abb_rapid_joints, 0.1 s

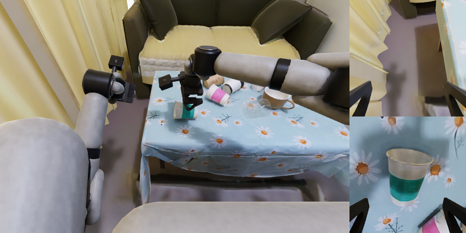R joints -60 18 -64 -90 -16 50 -66, 571 11 115, 20 10 -98, 97 13 21, 89. L joints -4 19 5 -130 6 80 -4, 589 274 134, 74 11 -66, -4 -98 -21, 89. Torso joints 320. Base. Camera 64 59 534, 70 0 -71, 0 -100 0
T_ROB_R: MoveAbsJ [-60.3,18.5,-63.5,-90.1,-15.5,50.2,-66.0], vmax, fine, tool0;
T_ROB_R: g_MoveTo 89.2;
T_ROB_L: MoveAbsJ [-3.6,19.0,4.5,-130.0,5.8,80.2,-3.9], vmax, fine, tool0;
T_ROB_L: g_MoveTo 89.1;
Set_torso [320.0];
Set_base [0.0,0.0,0.0];

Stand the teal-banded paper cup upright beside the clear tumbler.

T_ROB_L: g_MoveTo 89.7;
Set_base [9.1,3.7,0.0];
